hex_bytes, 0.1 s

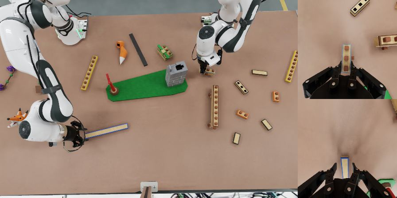R -377 1002 152, 32 94 8, -24 0 97, 58. L 328 1004 561, 22 98 -3, -23 3 -97, 32. Camera 1046, -2 94 34, 100 2 0

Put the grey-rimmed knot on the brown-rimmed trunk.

8008008008008008005C887888476C7C38008D3FFE
